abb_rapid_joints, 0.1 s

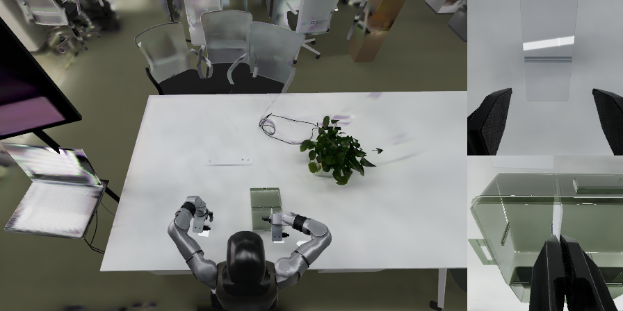R joints -84 -68 96 -14 -36 -22 49, 263 -151 53, 24 -1 -97, 0 100 -1, 1. L joints -103 58 -119 22 41 -59 -18, 275 197 54, 0 0 -100, 15 99 0, 66. Camera -89 29 1192, 55 1 -83, 0 -100 -2
T_ROB_R: MoveAbsJ [-84.4,-68.5,95.9,-14.4,-35.7,-22.2,49.4], vmax, fine, tool0;
T_ROB_R: g_MoveTo 1.0;
T_ROB_L: MoveAbsJ [-103.4,57.7,-118.9,21.9,41.2,-58.9,-18.3], vmax, fine, tool0;
T_ROB_L: g_MoveTo 66.3;

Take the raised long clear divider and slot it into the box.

T_ROB_R: MoveAbsJ [-83.4,-68.2,96.2,-14.3,-36.8,-21.3,48.6], vmax, fine, tool0;
T_ROB_R: g_MoveTo 0.0;
T_ROB_L: g_MoveTo 67.3;
